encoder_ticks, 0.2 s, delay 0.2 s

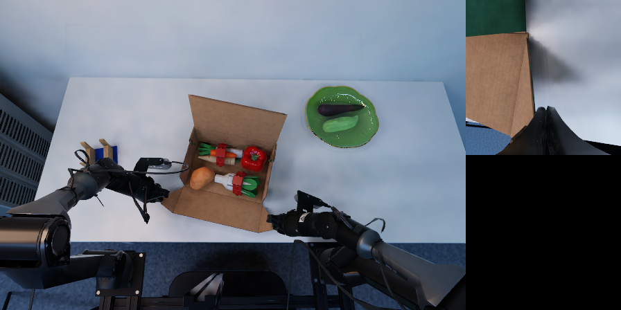R joints 36 63 -11 41 23 14, 101 -140 42, 11 45 -89, -20 -86 -47, 0. L joints -1 87 -29 -42 45 44, 184 190 40, -7 -44 -89, 20 87 -45, 0. Camera -2 -2 863, 36 -2 -93, -1 -100 2
2456,2767,1926,2519,2312,2205,0,2038,3043,1715,1567,2560,2551,0

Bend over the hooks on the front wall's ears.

2474,2793,1836,2427,2352,2312,0,1970,3021,1668,1580,2603,2453,0
